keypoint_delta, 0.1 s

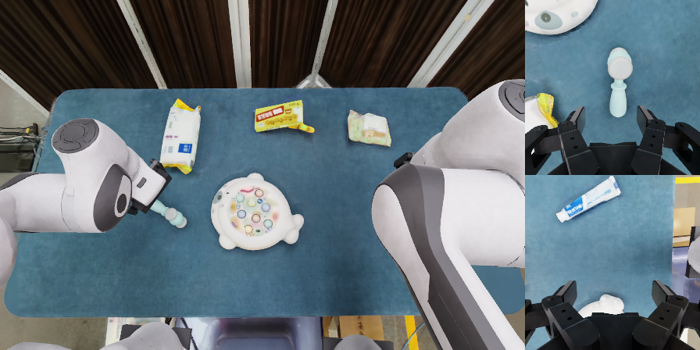R 258 557 148, 2 100 -3, -5 -3 -100, 85. L -276 736 225, 2 100 1, -52 2 -86, 59. Camera 856, 0 93 36, 100 -1 0

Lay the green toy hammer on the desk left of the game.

L498499488495499495499501503
